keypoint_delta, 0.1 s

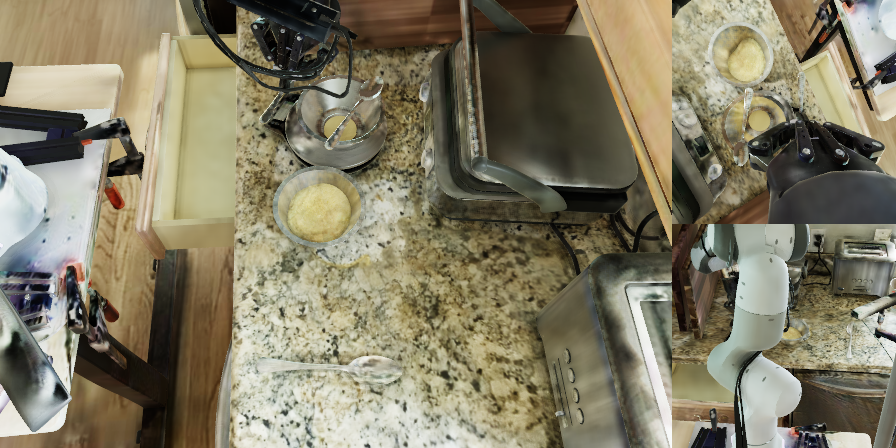R -68 632 569, -20 95 -22, -90 -9 42, 5. Camera 755, 1 89 46, 100 -1 0

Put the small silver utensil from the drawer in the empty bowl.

R548487491503503517513505516
